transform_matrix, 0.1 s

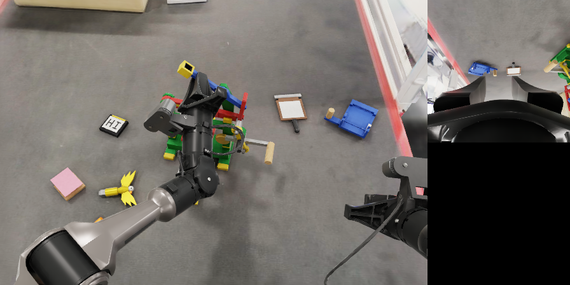R 278 -312 231, 61 -1 -79, 3 100 1, 34. L 528 11 268, 99 0 16, 13 57 -81, 15. Camera 22 -23 795, 56 0 -83, 1 -100 0
right matrix: -0.791 0.034 0.611 0.278 0.033 0.999 -0.013 -0.312 -0.611 0.010 -0.792 0.231; gripper: 0.034
left matrix: 0.093 0.126 0.988 0.528 -0.820 0.572 0.005 0.011 -0.564 -0.811 0.157 0.268; gripper: 0.015

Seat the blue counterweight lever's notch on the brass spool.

right matrix: -0.791 0.034 0.611 0.278 0.034 0.999 -0.012 -0.312 -0.611 0.011 -0.792 0.231
left matrix: 0.114 0.111 0.987 0.530 -0.833 0.552 0.034 0.021 -0.541 -0.826 0.156 0.266; gripper: 0.000
